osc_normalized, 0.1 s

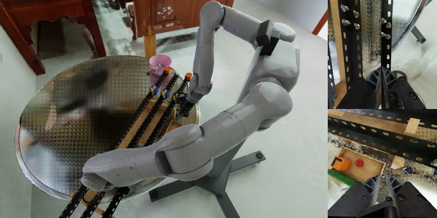R 309 29 73, 30 23 -93, 36 -93 -11, 11. L 389 527 103, -1 -6 -100, -100 -2 1, 2. Camera 120 640 940, 26 -56 -78, -91 -42 0

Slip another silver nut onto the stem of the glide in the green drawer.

[-0.011, 0.094, 0.021, -0.003, -0.025, 0.052, 1.00, 0.000, 0.000, 0.000, 0.000, 0.000, 0.000, 1.00]
